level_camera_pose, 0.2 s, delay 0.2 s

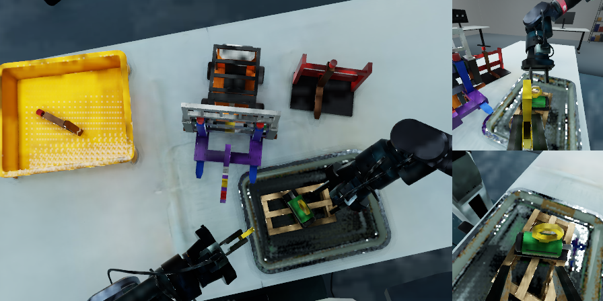R 238 897 71, -62 65 -44, -60 -3 80, 47. L 27 800 -16, 82 18 54, 55 -1 -83, 8. Camera 992, 0 98 21, 100 0 0
R559724268438565456440497580047 L507700246582518554555499417008

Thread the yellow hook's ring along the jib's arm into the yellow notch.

R555719269423543453448500585048 L507700246582518554555499417000
